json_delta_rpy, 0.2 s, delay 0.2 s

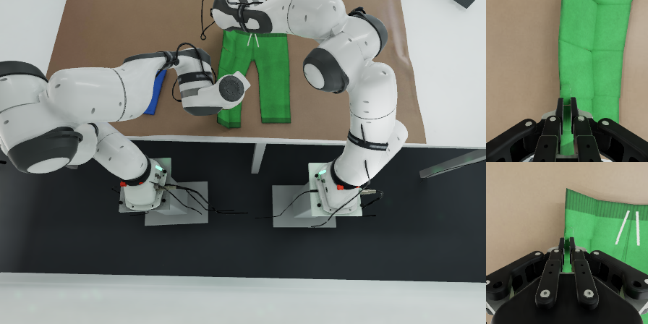R 584 74 120, 21 14 -97, 5 -99 -14, 10. L 241 82 98, 37 16 -91, 4 -99 -16, 11. Camera -266 -4 1055, 27 -1 -96, 2 -100 1

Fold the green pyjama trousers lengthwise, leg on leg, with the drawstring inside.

{"right": {"position": {"x": 2.1, "y": -26.2, "z": 15.3}, "rotation": {"roll": 2.3, "pitch": 0.0, "yaw": -0.1}, "grip": 0.00}, "left": {"position": {"x": 1.1, "y": -25.8, "z": 13.0}, "rotation": {"roll": 2.4, "pitch": 0.4, "yaw": 0.2}, "grip": 0.00}}
